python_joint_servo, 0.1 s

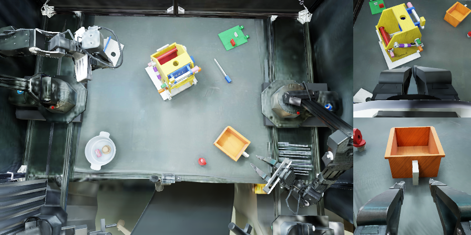R joints 94 37 24 134 -96 -20, -242 -333 49, 59 77 -26, 79 -61 0, 30. L joints 7 -41 27 1 62 -2, 39 197 327, 8 -65 -76, -99 -13 1, 0. Camera -267 -11 1064, 19 0 -98, 2 -100 1
right.servo_j([1.647, 0.647, 0.415, 2.347, -1.679, -0.350])
right.gripper.move(0.030)
left.servo_j([0.115, -0.723, 0.476, 0.024, 1.082, -0.038])
left.gripper.move(0.000)

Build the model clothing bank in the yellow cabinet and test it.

right.servo_j([1.638, 0.646, 0.424, 2.346, -1.669, -0.346])
right.gripper.move(0.029)
